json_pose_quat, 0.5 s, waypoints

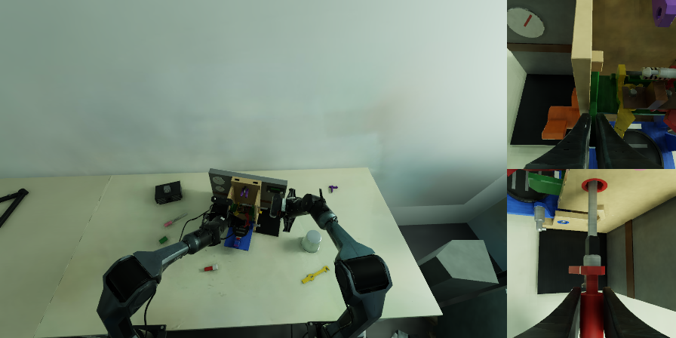R 404 -172 148, 39 35 -85, 92 -23 33, 17. L 413 35 127, 71 -18 -68, -24 -97 1, 6. Camera -54 -41 936, 66 -3 -75, -3 -100 1
{"right": {"position": [0.404, -0.172, 0.148], "rotation": [0.008, -0.735, -0.622, -0.271], "gripper": 0.017}, "left": {"position": [0.413, 0.035, 0.127], "rotation": [0.052, 0.911, -0.107, 0.394], "gripper": 0.006}}

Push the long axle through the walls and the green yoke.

{"right": {"position": [0.408, -0.157, 0.147], "rotation": [-0.002, -0.730, -0.626, -0.273], "gripper": 0.000}, "left": {"gripper": 0.000}}
